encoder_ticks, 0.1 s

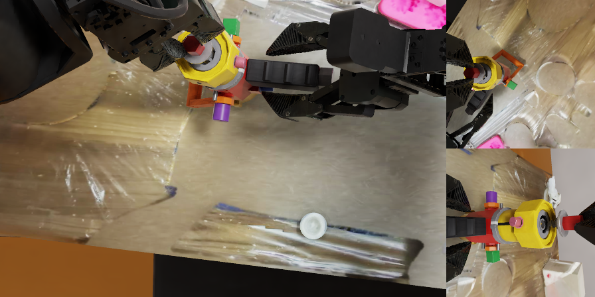R joints -65 -44 133 -83 -49 -32 10, 301 -50 74, 8 86 -51, 99 -10 -2, 43. L joints -80 27 -103 -125 164 -40 81, 304 1 218, -1 1 -100, 49 -87 -1, 16. Camera 146 -210 901, 8 25 -96, 2 -97 -25
1311,1548,3556,1107,1488,1680,2166,43,1136,2358,876,628,3919,1591,2965,16

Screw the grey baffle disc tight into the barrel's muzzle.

1318,1561,3552,1116,1484,1683,2162,38,1136,2358,876,628,3919,1591,2965,0
